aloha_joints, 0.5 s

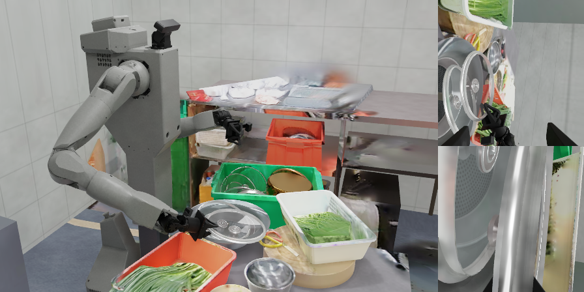R joints 18 -56 12 92 51 35 -5, 474 -352 135, 61 69 -39, 34 22 92, 16. L joints -21 10 6 -132 121 42 -43, 430 124 348, 65 -72 -26, 17 -20 97, 55. Torso joints -151. Base. Camera 969 -1719 1010, -31 89 -34, 94 33 0
[-0.369, 0.181, 0.097, -2.302, 2.120, 0.732, -0.751, 0.61, 0.314, -0.971, 0.202, 1.608, 0.882, 0.615, -0.095, 0.17, -0.151, 0.000, 0.000, 0.000]

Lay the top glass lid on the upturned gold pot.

[-0.369, 0.181, 0.097, -2.302, 2.120, 0.732, -0.751, 0.61, 0.335, -0.991, 0.177, 1.643, 0.848, 0.601, -0.070, 0.00, -0.151, 0.000, 0.000, 0.000]
